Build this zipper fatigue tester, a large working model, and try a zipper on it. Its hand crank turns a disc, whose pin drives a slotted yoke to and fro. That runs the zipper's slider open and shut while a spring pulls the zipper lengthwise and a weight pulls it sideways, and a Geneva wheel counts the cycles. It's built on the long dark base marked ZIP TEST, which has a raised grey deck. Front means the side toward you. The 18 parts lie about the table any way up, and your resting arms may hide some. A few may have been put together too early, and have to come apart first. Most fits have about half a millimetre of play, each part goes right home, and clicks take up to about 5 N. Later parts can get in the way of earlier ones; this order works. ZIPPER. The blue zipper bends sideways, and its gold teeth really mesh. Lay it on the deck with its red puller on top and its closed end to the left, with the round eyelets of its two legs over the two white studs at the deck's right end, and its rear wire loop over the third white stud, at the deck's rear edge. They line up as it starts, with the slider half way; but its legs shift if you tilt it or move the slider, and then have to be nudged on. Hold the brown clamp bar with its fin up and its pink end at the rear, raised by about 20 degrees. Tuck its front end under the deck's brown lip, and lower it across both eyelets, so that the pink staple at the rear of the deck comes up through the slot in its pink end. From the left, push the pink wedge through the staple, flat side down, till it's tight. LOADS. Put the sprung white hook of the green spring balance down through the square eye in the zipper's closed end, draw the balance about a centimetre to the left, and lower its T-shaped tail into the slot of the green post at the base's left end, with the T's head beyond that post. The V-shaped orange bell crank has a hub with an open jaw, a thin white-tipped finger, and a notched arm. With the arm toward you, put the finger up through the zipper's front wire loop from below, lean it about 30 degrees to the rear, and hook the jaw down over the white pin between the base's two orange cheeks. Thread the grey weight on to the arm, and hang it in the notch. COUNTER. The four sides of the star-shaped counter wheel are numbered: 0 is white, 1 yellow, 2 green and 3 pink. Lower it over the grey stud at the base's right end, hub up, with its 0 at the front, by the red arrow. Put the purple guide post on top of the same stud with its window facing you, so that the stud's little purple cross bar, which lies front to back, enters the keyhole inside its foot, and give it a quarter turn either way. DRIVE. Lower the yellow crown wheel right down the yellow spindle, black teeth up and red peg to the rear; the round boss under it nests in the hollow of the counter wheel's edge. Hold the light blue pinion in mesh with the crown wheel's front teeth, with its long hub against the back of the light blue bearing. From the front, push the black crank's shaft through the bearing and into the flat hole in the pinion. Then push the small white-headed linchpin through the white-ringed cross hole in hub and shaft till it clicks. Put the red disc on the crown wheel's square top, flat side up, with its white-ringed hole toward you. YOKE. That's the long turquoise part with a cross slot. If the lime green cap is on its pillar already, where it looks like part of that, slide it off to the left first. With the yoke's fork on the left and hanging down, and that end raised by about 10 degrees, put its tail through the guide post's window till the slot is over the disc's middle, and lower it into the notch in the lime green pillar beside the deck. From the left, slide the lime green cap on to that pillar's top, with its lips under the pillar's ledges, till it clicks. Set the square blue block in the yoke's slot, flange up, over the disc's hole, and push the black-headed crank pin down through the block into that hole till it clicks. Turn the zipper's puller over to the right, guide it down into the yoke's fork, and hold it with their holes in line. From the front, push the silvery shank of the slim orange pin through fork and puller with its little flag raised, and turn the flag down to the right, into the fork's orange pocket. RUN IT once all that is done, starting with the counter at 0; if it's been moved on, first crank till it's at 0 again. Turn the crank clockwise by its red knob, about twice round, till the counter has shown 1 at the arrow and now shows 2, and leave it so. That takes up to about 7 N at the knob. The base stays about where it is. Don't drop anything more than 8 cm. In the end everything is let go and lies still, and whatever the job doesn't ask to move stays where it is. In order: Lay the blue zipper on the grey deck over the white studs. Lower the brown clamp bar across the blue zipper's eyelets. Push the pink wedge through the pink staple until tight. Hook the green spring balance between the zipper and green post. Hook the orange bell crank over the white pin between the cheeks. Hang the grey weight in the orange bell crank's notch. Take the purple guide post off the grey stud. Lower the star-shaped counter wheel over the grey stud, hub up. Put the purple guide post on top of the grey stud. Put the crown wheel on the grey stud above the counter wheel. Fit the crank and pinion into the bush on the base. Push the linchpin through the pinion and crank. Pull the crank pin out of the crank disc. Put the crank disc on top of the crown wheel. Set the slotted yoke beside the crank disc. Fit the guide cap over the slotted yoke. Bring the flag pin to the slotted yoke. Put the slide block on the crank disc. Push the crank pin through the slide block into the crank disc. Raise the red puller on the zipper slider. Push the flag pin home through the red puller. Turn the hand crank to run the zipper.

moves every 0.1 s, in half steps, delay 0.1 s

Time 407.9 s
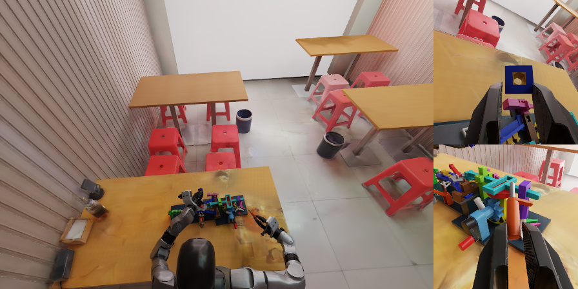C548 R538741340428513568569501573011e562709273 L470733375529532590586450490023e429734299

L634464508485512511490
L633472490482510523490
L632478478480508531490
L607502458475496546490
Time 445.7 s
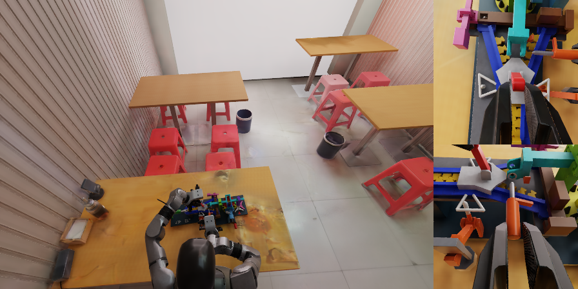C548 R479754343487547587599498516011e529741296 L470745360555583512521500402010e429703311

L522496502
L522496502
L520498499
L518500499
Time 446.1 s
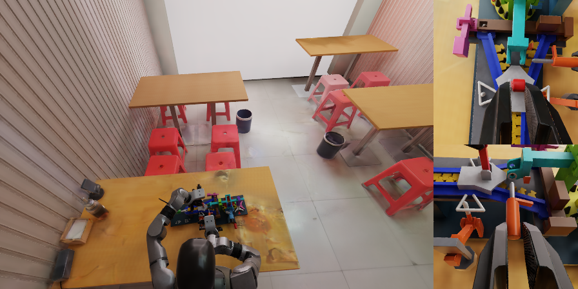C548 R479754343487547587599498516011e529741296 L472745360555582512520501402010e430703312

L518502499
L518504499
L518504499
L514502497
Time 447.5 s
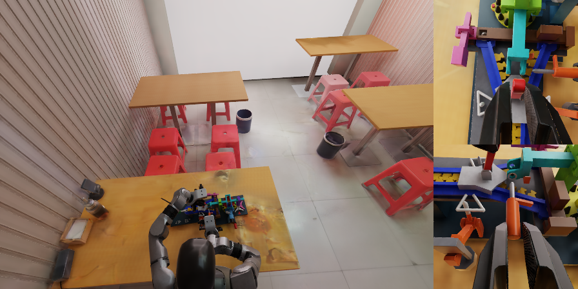C548 R479754343487547587599498516011e529741296 L475746361556582512521500402010e432704313

hold
L502502500
L506506500
L508508501
L508508501
L508510501
L506510500
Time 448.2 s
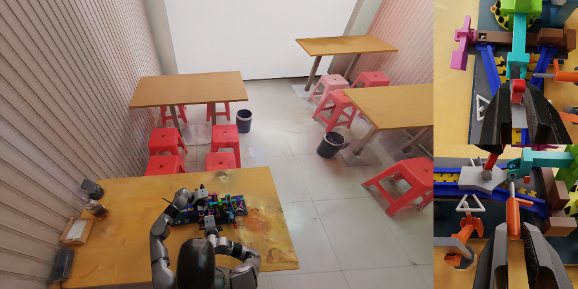C548 R479754343487547587599498516011e529741296 L476746361556582512521500402010e433704313

L504510500
L502512500
L502512502
L502514502
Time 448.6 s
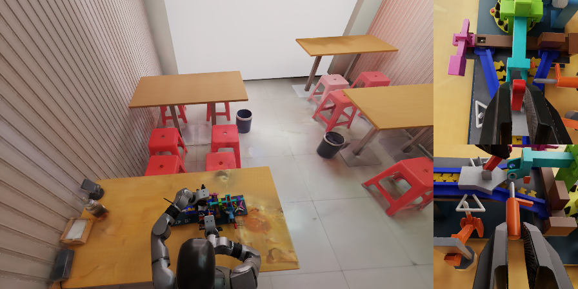C548 R479754343487547587599498516011e529741296 L477747361557581512520501402010e434705313

L500516502
L498516502
L496514500
L494510500
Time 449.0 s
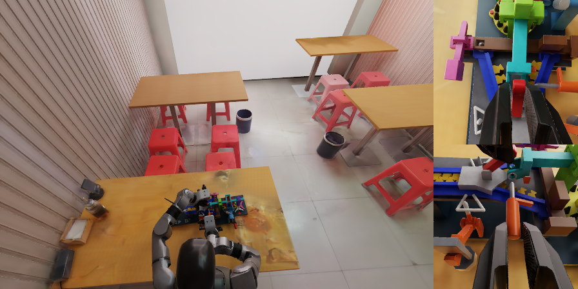C548 R479754343487547587599498516011e529741296 L479749362558581512520500402010e435705313

L494508500498500504514
L492508499498500504509
L492506501
L492502501
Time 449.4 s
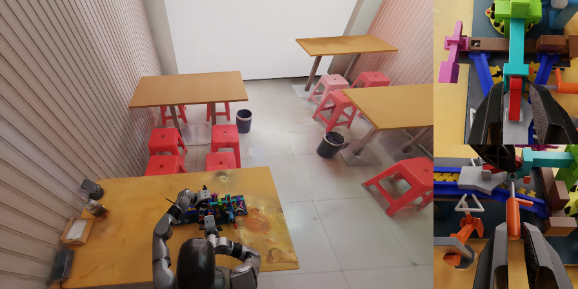C548 R479754343487547587599498516011e529741296 L479750361557581511519499402020e436706313

L494500502
hold
L494500502
L490498499
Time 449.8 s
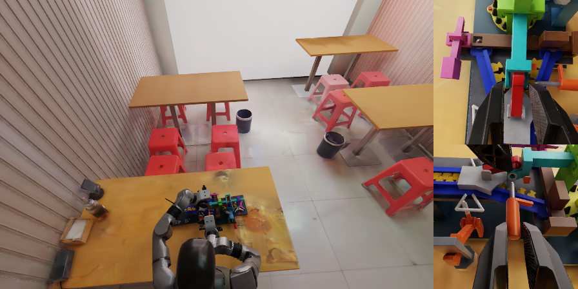C548 R479754343487547587599498516011e529741296 L478750361557582511519500402020e435706313

L488498499
L490498497
L494498496
L492498497
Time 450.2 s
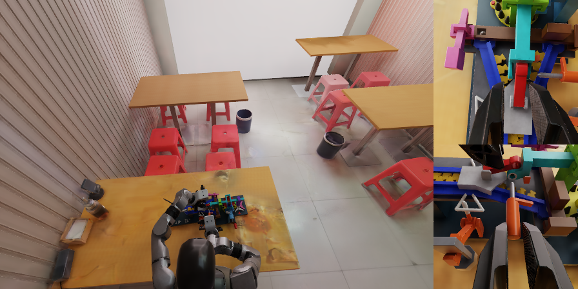C548 R479754343487547587599498516011e529741296 L476750362556582512521500402020e434706313

L496498498
hold
hold
hold
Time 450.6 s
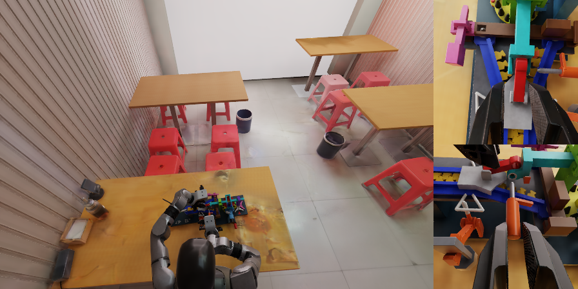C548 R479754343487547587599498516011e529741296 L475749361556582512521500402020e433706313

L502502498502502496500
L504506498503502492500
L508506499503500488500
L510502501503500486500
L510500501503500486500
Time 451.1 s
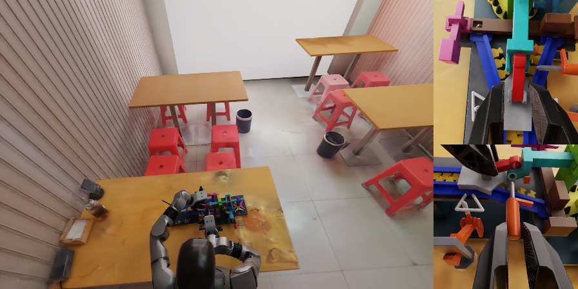C548 R479754343487547587599498516011e529741296 L475751361559580511520500402020e432707312

L512500501503500486500
L508498503503500488500
L508496501503500492500
L506494502
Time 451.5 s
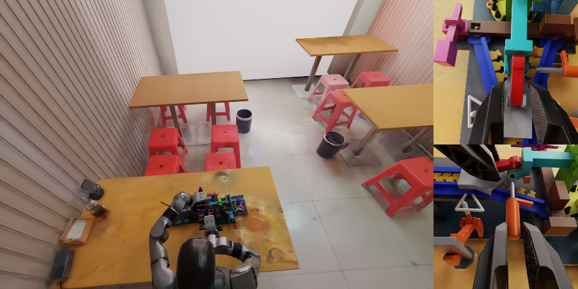C548 R479754343487547587599498516011e529741296 L475753361563577512519500402020e431709312

L506494502
L506494500500500496481
L506494500500500496481
L506496500500500498491
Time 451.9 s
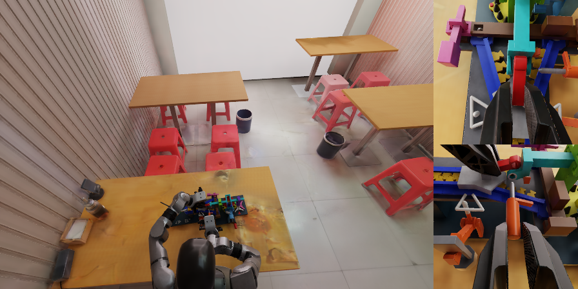C548 R479754343487547587599498516011e529741296 L475752361563576513520501402010e431709312

L506496498500500498492
L504496498500500498492
L504496498
L504498500
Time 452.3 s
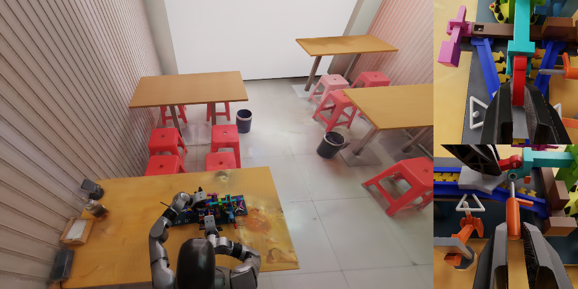C548 R479754343487547587599498516011e529741296 L475752361563576514521500402009e430709312

L504498500
L504498500
hold
L500500500
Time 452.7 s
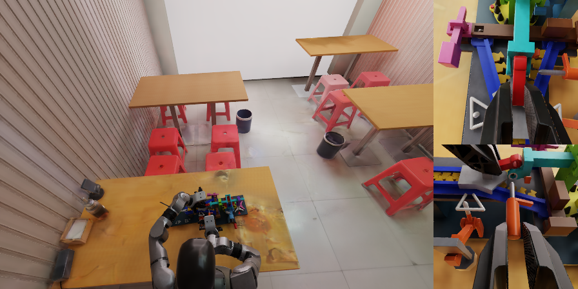C548 R479754343487547587599498516011e529741296 L476752361564576514521500402009e430710312

hold
L496500500
L494500500
L492502501
L490502501498498502492
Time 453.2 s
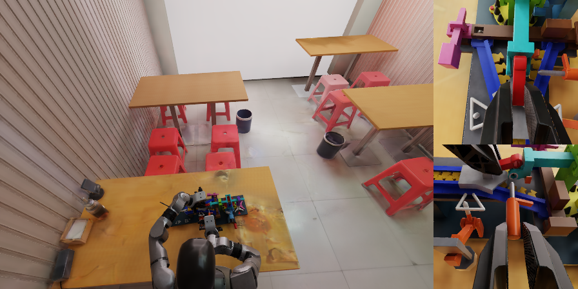C548 R479754343487547587599498516011e529741296 L476752361564575514520500402009e431709312

L492504501497498510492
L492506501495498520492
L490508501494498528492
L490508501496498530492
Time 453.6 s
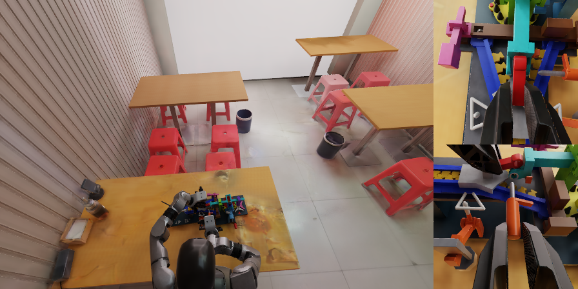C548 R479754343487547587599498516011e529741296 L476752361560579512520500402009e432708312

L490508501496498530492
L488508501496498530492
L488508501496498530492
L488508501496498530492
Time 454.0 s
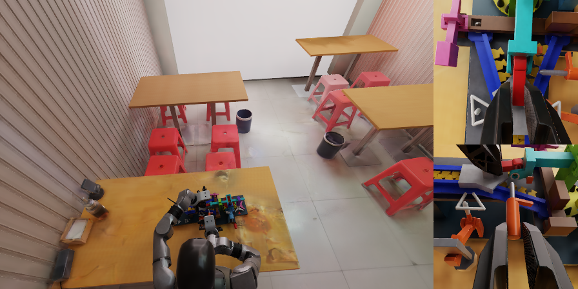C548 R479754343487547587599498516011e529741296 L476753361547587510520501402009e437705314

L488506501499498520492
L488504501499498512492
L490504501500500506492
L490504501500500506492
